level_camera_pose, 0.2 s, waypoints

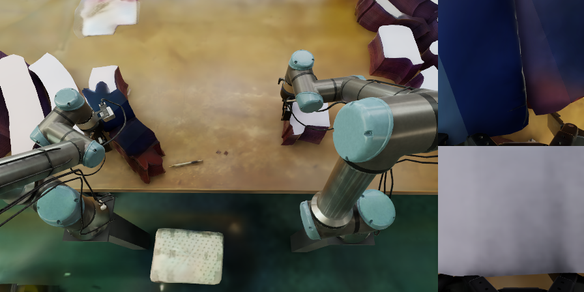R 257 1046 634, 0 100 0, -13 0 -99, 87. L -466 1052 499, 0 100 0, 51 0 -86, 88. Camera 1095, -1 91 41, 100 1 0
R564762408500600500487500401087 L384763375500600500551500414088

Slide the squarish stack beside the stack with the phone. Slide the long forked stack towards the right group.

R570762406500600500487500401087 L380763379500600500551500414088
